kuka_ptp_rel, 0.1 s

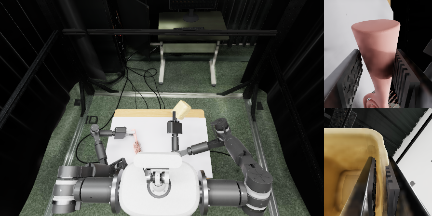R joints -33 96 -22 -83 -53 107 -18, 550 -77 292, 91 2 42, -36 53 77, 7. L joints -107 -106 63 -87 -51 105 6, 509 243 68, 18 -93 -31, -5 -33 94, 27. Camera -169 -39 1387, 57 4 -82, 3 -100 -3

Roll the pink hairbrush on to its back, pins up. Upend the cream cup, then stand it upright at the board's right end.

R: PTP_REL {A1 1.31, A2 -0.45, A3 -3.32, A4 1.08, A5 -1.84, A6 -0.08, A7 -3.67}
R: GRIP(0.0)
L: PTP_REL {A1 0.15, A2 0.15, A3 0.03, A4 0.18, A5 0.06, A6 -0.07, A7 0.36}
L: GRIP(0.0)
